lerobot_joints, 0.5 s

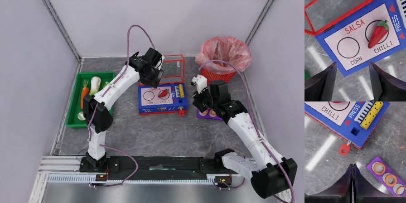R joints 19 60 52 -33 -15 -13, 265 -174 190, 59 48 -64, 63 -78 0, 0. L joints -36 115 116 -63 -6 -10, 372 40 192, 43 -20 -88, -43 -90 0, 54. Camera -159 7 949, 49 3 -87, 1 -100 -3
{"right_j1.pos": 19.3, "right_j2.pos": 60.1, "right_j3.pos": 52.0, "right_j4.pos": -33.2, "right_j5.pos": -14.8, "right_j6.pos": -13.0, "right_grip.pos": 0, "left_j1.pos": -35.8, "left_j2.pos": 115.2, "left_j3.pos": 116.4, "left_j4.pos": -63.4, "left_j5.pos": -5.8, "left_j6.pos": -10.0, "left_grip.pos": 66}

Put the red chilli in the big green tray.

{"right_j1.pos": 19.3, "right_j2.pos": 60.1, "right_j3.pos": 52.0, "right_j4.pos": -33.2, "right_j5.pos": -14.8, "right_j6.pos": -13.0, "right_grip.pos": 0, "left_j1.pos": -40.3, "left_j2.pos": 125.4, "left_j3.pos": 126.4, "left_j4.pos": -62.9, "left_j5.pos": -2.4, "left_j6.pos": -3.3, "left_grip.pos": 67}
